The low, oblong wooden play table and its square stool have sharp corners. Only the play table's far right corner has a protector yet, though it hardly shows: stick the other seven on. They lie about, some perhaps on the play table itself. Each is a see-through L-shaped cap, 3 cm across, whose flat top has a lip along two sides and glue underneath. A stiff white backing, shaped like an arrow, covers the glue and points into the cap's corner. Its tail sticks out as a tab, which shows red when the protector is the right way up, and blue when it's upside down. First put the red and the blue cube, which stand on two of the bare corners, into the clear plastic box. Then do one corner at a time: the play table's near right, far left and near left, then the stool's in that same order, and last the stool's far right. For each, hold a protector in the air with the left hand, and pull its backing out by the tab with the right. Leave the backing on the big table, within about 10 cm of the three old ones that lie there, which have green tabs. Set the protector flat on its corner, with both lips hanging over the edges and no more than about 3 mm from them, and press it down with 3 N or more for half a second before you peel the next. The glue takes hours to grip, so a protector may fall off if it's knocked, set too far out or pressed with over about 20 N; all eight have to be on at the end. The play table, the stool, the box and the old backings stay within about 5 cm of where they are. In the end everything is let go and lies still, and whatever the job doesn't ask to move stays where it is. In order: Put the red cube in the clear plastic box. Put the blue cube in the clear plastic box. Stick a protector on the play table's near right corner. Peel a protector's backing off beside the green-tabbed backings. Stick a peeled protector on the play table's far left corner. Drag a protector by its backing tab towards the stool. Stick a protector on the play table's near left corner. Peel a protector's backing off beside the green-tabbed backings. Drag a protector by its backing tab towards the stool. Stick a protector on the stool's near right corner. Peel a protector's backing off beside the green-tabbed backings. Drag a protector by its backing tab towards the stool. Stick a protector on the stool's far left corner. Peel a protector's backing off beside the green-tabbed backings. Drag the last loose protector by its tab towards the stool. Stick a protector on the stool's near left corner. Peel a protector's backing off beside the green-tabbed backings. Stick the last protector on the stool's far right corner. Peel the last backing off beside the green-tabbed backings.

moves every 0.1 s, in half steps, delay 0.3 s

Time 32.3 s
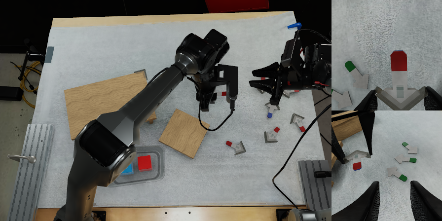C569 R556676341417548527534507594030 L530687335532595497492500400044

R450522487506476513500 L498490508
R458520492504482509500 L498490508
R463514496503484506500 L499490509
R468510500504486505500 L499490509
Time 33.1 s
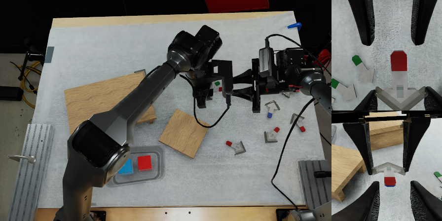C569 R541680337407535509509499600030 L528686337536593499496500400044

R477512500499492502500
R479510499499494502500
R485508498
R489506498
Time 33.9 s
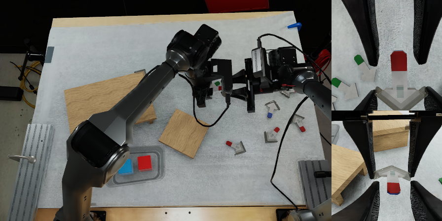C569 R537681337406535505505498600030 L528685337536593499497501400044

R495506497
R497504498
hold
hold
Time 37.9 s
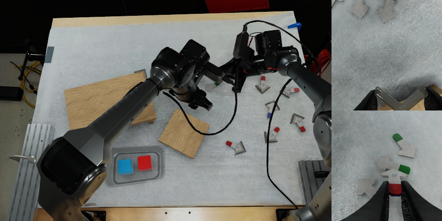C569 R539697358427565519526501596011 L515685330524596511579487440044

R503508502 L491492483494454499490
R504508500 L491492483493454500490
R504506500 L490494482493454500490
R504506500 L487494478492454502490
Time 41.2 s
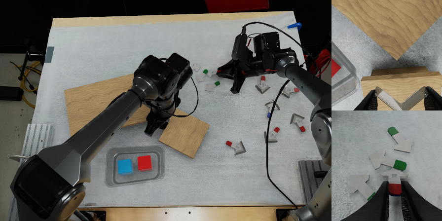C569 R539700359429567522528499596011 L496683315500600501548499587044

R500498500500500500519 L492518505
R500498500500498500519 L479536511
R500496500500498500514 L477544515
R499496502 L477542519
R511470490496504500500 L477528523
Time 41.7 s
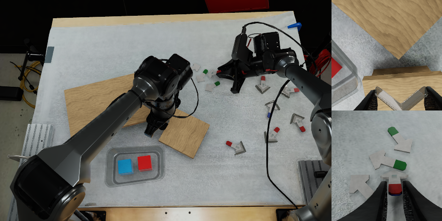C569 R539700359429567522528499596021 L496684314500600500549500587044

R522446478494510499500 L474520524503500499490
R521446480494510499500 L482512519
R528460480491522495500 L487510513
R532478477483532493500 L495508509
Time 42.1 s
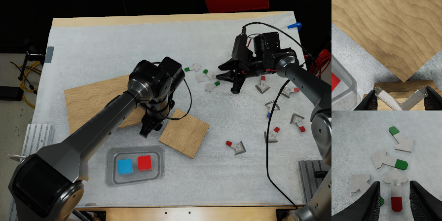C569 R539698358429567521528500596029 L492689316500600500548500588044

R536490470478540490500 L498508508
R539490474478542490500 L498506508
R539490477480544491500 L498506508
R541490478480544491500 L496506507
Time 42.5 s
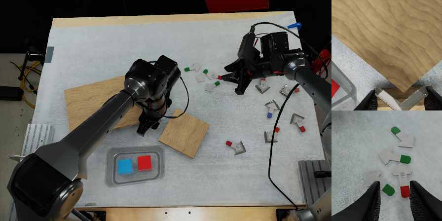C569 R543693354433570524539506592029 L490689317500600500548500588044

R541492478481544489500 L498506503
R539494477481544489500 L499506502
R541494473478544490500 L500504500
R541496471478544490500
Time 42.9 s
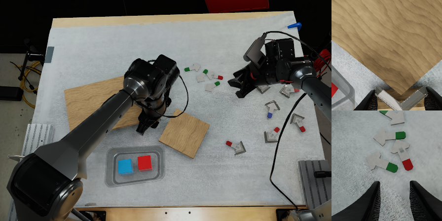C569 R549693349444578529560514579029 L490689318500600501548499588044

R542496469477544488500
R542496469477544488500
R542496469477544488500
R541496466477544488500
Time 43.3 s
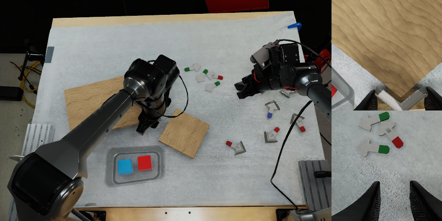C569 R554693345456584531577518561029 L490690318500600501548499588044

R541498466477544488500
R541498466477544488500
R543498467477544488500
R544496465477544488500
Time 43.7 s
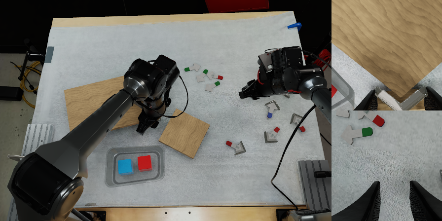C569 R560693340468591528590519539029 L490690318500600501548499588044

R542496464477544488500
R542496464479544488500
R541496466479544488500
R541496466479542488500
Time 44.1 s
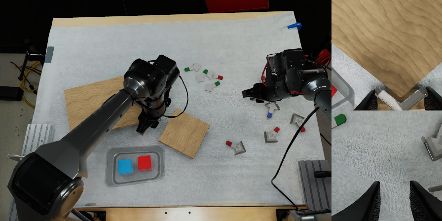C569 R565694335480595522598517514029 L490690318500600501548499588044

R531496474485530491500
R528494480486526492500
R526494483488524493500
R525494485489524491500
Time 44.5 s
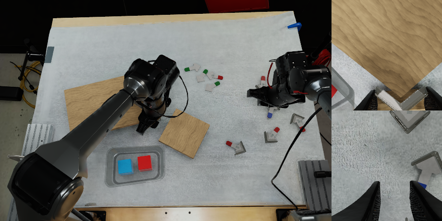C569 R571695330490599514599511490029 L490690318500600501548499588044

R522494487491522492500
R518498490491520492500
R516504493490520494500
R516508493490520494500
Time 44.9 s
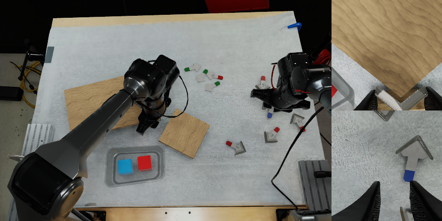C569 R574695327495600508597507477029 L490690318500600501548499588044

R516510493490520494500
R513506494491514495500
R511502497496508495500
R509498501498504496500
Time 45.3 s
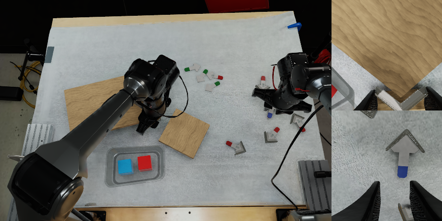C569 R575696325497600504594504467029 L490690318500600501548499588044

R507498500
R507498500
R507498500
R506498501
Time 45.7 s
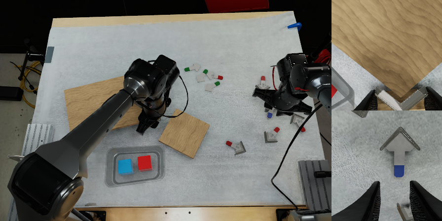C569 R576697325499600502593502464029 L490690318500600501548499588044

hold
hold
hold
hold
R502528497 L494502503
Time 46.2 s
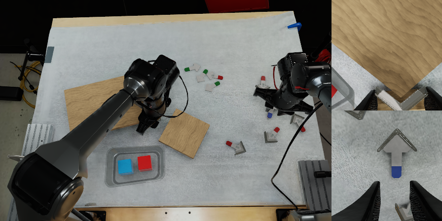C569 R577696325500600501593501463029 L490690318500600501548499588044

R503548495500502500500 L490502506
R503550495 L490502506
R502546497 L486502508
R502538501 L482502510
R501530503 L489504507
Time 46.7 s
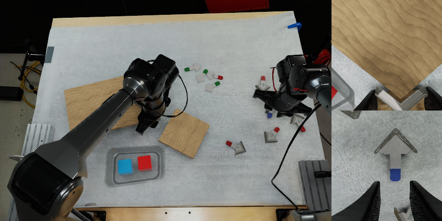C569 R577700324500600500593500462029 L490690318500600501548499588044

R499524502 L492504505
R500516500 L496510502
R498510499 L496516502
R499506497 L494520499497498501490
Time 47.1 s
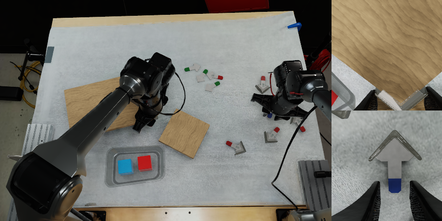C569 R578706324500600500592500462029 L488690319501600501549499587044

R499506497 L492524498496498502490
R499506497 L491526495492498505490
R499504497 L491530492491498507490
L489534491491498507490
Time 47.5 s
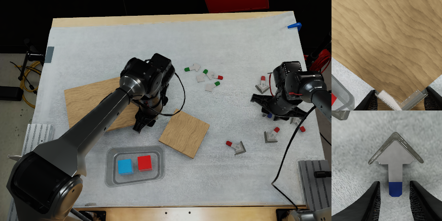C569 R578706324500600500592500462029 L488691319501600501549499587044

L488538488489498507490
L488538488489500507490
L488536488489500507490
L488536488491500507490
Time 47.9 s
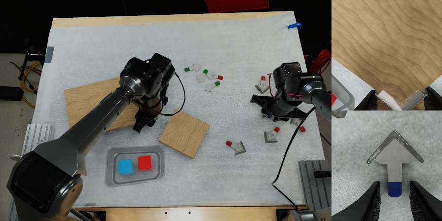C569 R578707324500600501592500462029 L488691319501600501549499587044

L488536488491498507490
L488536488491498507490
L488536488491498507490
L488536488491500507490
L488536488491500507490
L488536488491498507490
L488536488491498507490
L488536488491498507490
L488536488491500507490
R500500500500500500472 L492514498496498502517
R500500500500500500472 L495492504503498499517
R500500500500500500486 L496488502502498501514
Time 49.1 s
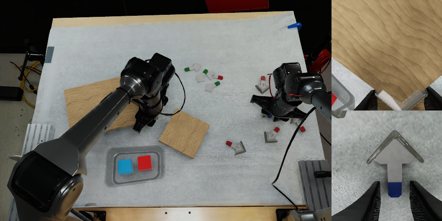C569 R578707324500600501592500462029 L488691319501600500549499587044

R502500501500500500490 L498480503
R499498502500500500490 L500452504505502496500
R499498502500500500490 L500424504507502492500
L500428504507502492500
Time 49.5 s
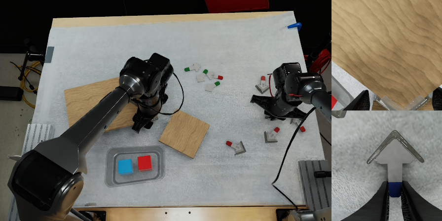C569 R578707324500600501592500462011 L487692319500600499548500588059

R488470500500500504490 L500444504511504486500
R478444498498500511490 L503464502513506478500
R469430501499498513490 L505472503514508473500
R452430499498496527490 L507472504517510468500
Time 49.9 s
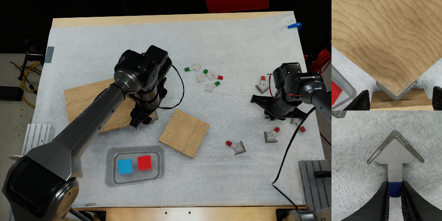C569 R578707324500600501592500462011 L487683320502600502548497588059

R435436496497494540490 L508470507521512464500
R422442494496492551490 L508466510524512459500
R416444492496492554490 L510464511525514457500
R415446494496490554490 L510464511525514457500
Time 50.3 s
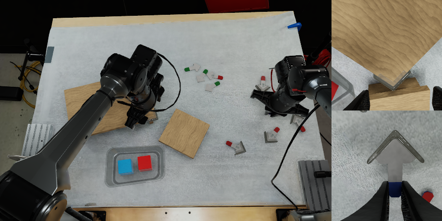C569 R573698324493600500592507463011 L487680320516598508550485585059

R414446496496488554490 L511464509527514458500
R414444496498488555490 L511462509527514458500
R414442496498488555490 L510460511527514458500
R414444493497488556490 L510460511527514458500
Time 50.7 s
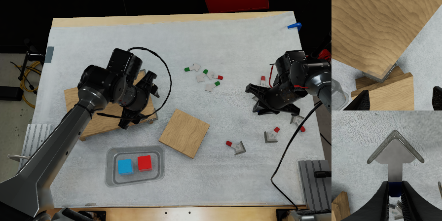C569 R562691323467594497588530464011 L487676322537591518549464580059

R415442494497488556490 L511460509527514458500
R416442492495490555490 L511458509527516458500
R417444495495490555490 L511458509527516458500
R417446495495490555490 L509456508530516457500
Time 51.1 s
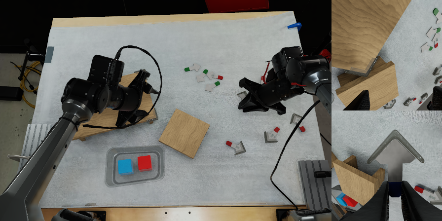C569 R549683322442581493578553467011 L488672323557578525543445572059

R417446500495490555490 L510456506530514457500
R418446501497490556490 L510456506530514457500
R419446499495490555490 L512456507529514459500
R420446497495490555490 L513456505527514458500
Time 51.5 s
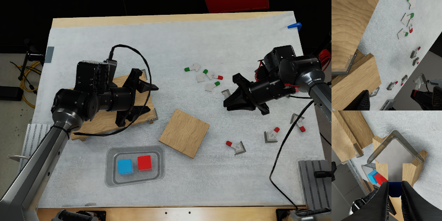C569 R536675321422562488562572469011 L488669324574560530533429562059

R422448494493490554490 L515458506527514458500
R447464495495492539490 L511468504520510470500
R454464496497492536490 L512476503518510473500
R456462495501492533490 L512482503516510477500
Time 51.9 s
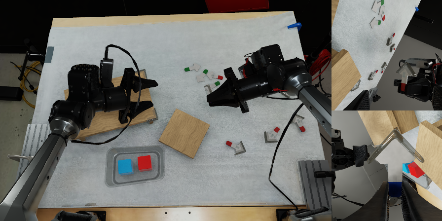C569 R523667321409538484541586470011 L490664326587538532519415550059

R456460492499492534490 L513486501514510476500
R467462492501492526490 L509488501510508483500
R475464492503492523490 L509488501509506485500
R478470494502492520490 L510490499511506486500
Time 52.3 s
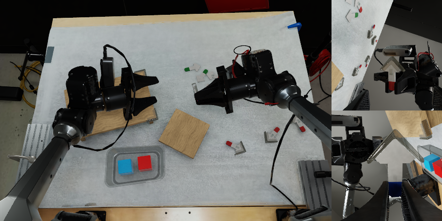C569 R516664321404521482526591468011 L492661327593522531508409541059

R477476491500492519490 L508494498508506486500
R479482492500492516490 L509494496510506487500
R482486492501492514490 L509492496509506489500
R483488493502492513490 L509492496508506491500
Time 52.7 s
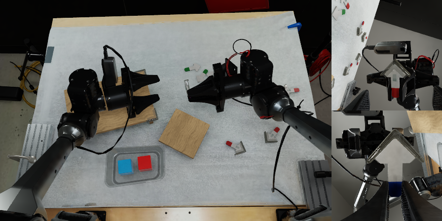C569 R511659321402509482515594468011 L493660327594513530501407537059

R485490491500494512490 L510492494508508491500
R486494492499494509490 L511494493505508491500
R491498492501496505490 L510496492504506493500
R496502495 L508496491502506497500
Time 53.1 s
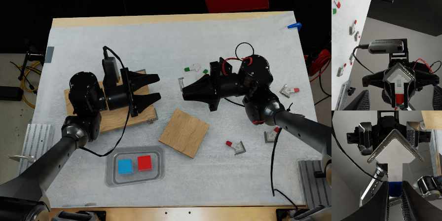C569 R508657321402501480508595468011 L493660328595507530496406534059

R497504498 L508496491504506498500
R498504499 L508498491
R498504499 L507498492
R498504499 L506498494
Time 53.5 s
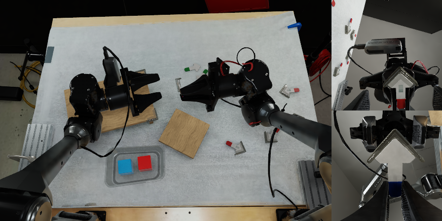C569 R507656320402498478505595469011 L494660328596503529493406532059

L503498495
hold
hold
hold
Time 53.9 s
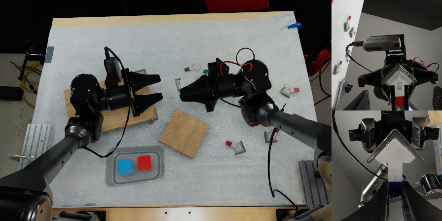C569 R507656320402499478506595469011 L494659327596502527494405531059

hold
L518500508
L532500512498500499500
L538500518
L532498524498496499500
L524496526
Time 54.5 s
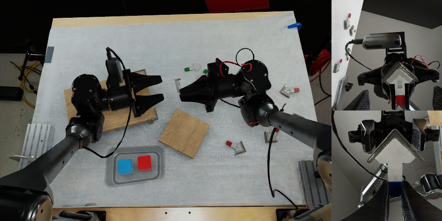C569 R506656320402499478506595469011 L496660327597502525494405532059

L519494523
L518494520
L518494517
L516496516
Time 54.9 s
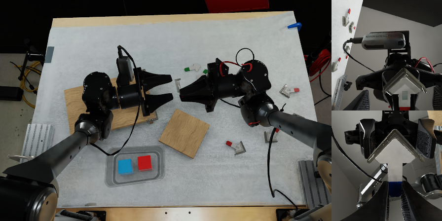C569 R506656320402499478506595469011 L502661328597502523494406534059

L513496517
L511494516
L507494516
L504494514
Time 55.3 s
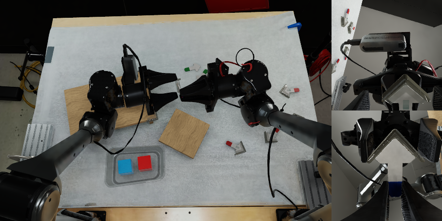C569 R506656320402499478506595469011 L505661329597503523494406534059

L501494514
L499494513
L499494513
L498496511
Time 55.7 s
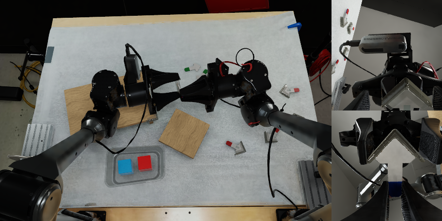C569 R506656320402499478506595469011 L506661329597503523494406534059

L499498506
hold
hold
hold
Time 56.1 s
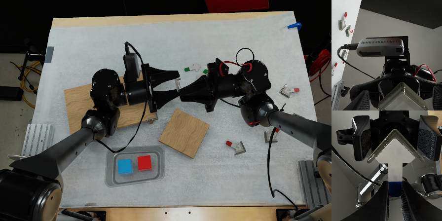C569 R506656320402499478506595469011 L506660331597502525494406533059

R500498500 L500500500500500500460
L499500502500500500460
L499500502500500500460
L500500500500500500460
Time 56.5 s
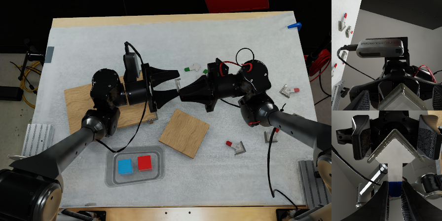C569 R506656320402499478506595469011 L506660331597502525494406533052

L500500500500500500460
L500500500500500500460
R503496490
R504494481
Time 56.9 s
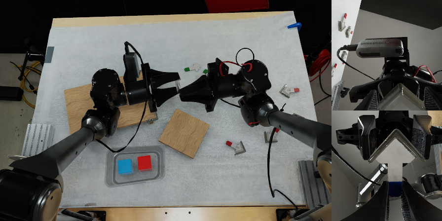C569 R506656320402499478506595469011 L506660331597502526494406533044

R508490470
R511486458
R513482447
R515482444497498501490
R527504474494512499490 L469504498497498505490
R541524510490526497490 L440510495493496512490
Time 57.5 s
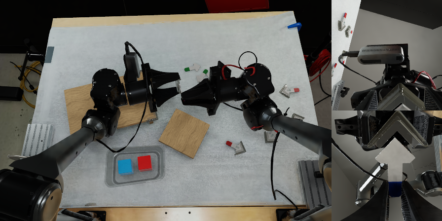C569 R508655316402498478505595470011 L506660331597502525494406533044

R535526523491528495490 L441508493494498510490
R526532534490534489490 L445512486490500517490
R518538536486538485490 L449514484486500524490
R513548540484542476490 L445516486483498532490
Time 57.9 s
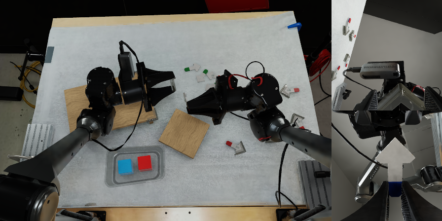C569 R511655312402499482505594468011 L501661332596506529495406535044

R512554542484542472490 L442516489482496534490
R512556542485538466490 L441516490482494534490
R511556541487534462490 L438518491481492535490
R507550539489528459490 L437518493483492536490
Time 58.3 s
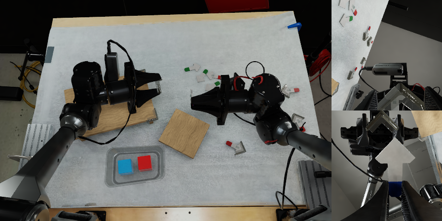C569 R513661317400507500506592461011 L492664332593521530507410543044

R506548536491524455490 L437518493483492536490
R507546532491518453490 L439518494482492534490
R508546530492514451490 L439520494481492535490
R509546528493508449490 L439524494480492534490
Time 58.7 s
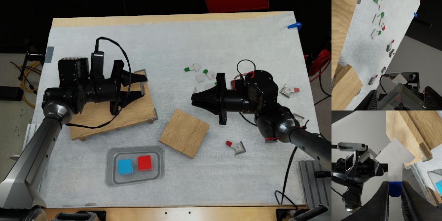C569 R515670323405528515518586453011 L482667332585542531522418552044

R510550527491504448490 L439526494480492534490
R511556525489502447490 L437526493478492533490
R510556522489498447490 L437524493478492533490
R511554521488494449490 L437524493479492536490
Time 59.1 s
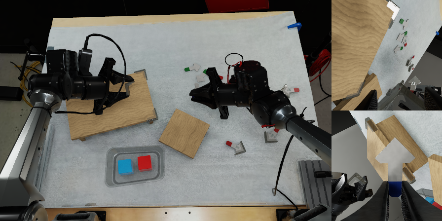C569 R515675329416551520536578449011 L472669333573561531534428561044

R512552519488492449490 L437524493479492536490
R514550515488490449490 L437524493479492536490
R515548514488488449490 L437524493478492533490
R516548512487484451490 L437522493478492533490
